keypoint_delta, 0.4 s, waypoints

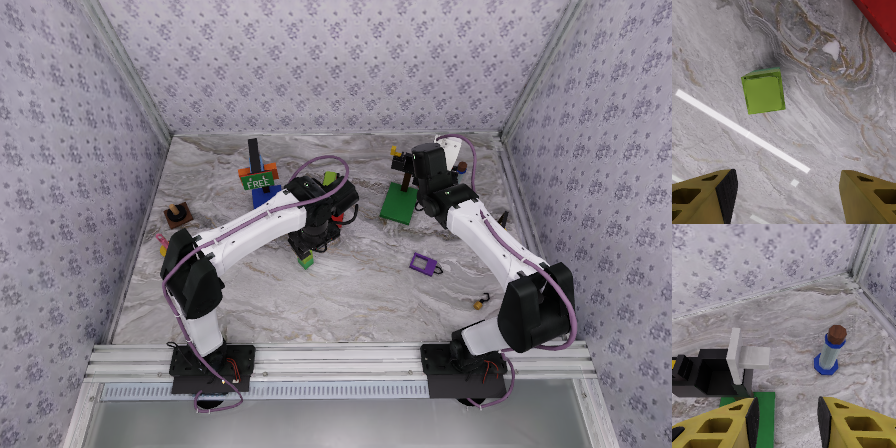R 248 723 586, 30 50 81, 94 0 -35, 29. L -58 807 413, -6 99 16, 82 -4 58, 54. Camera 957, -1 86 50, 100 1 0

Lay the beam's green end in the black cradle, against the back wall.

R500500500496500501504500498 L503511503491502503488498492
